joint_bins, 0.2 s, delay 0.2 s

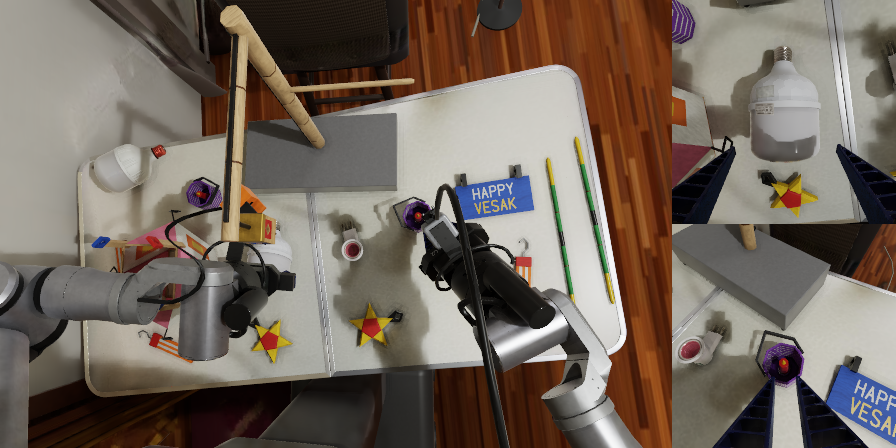R joints 3 -56 17 -115 -55 36 -105, 369 -234 126, 59 44 -68, 61 -79 2, 23. L joints -66 42 -79 -120 51 91 -1, 283 104 128, 22 11 -97, -7 -99 -13, 102. Camera 284 -201 903, 11 19 -98, 0 -98 -19

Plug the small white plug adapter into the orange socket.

134 135 124 123 149 125 133 155 129 126 125 133 123 126 128 254
